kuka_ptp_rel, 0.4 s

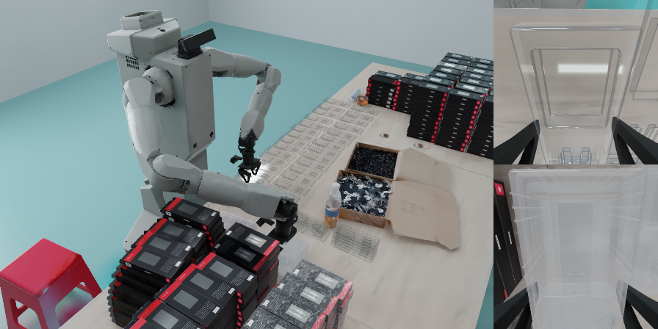R joints -75 -39 96 69 23 54 65, 668 -240 132, -11 1 -99, 6 100 0, 74. L joints 36 66 -91 -129 -64 -12 66, 265 194 36, 12 0 -99, 1 100 1, 69. Camera 1208 -1300 1326, -45 69 -56, 84 54 0

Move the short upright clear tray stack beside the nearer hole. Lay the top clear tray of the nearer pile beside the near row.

R: PTP_REL {A1 2.88, A2 0.90, A3 -1.30, A4 -1.40, A5 3.38, A6 -0.27, A7 -1.94}
R: GRIP(33.3)
L: PTP_REL {A1 -1.64, A2 -0.78, A3 1.17, A4 1.65, A5 -0.58, A6 -0.71, A7 -0.56}
L: GRIP(69.9)
